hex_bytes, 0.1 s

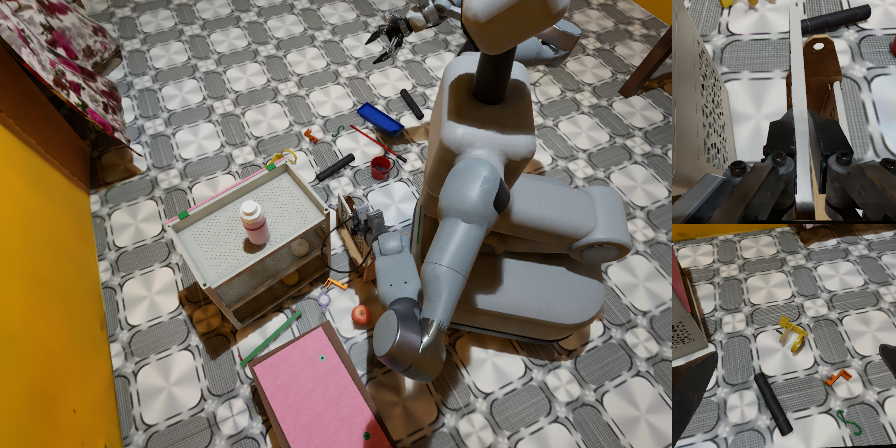R 113 831 1154, -81 57 -16, -22 -2 98, 101. L 57 1095 657, -31 63 71, 92 1 40, 9. Camera 1366, 0 87 50, 100 0 0

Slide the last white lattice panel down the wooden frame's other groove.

8008008008008008000007F2801804800800800FFF
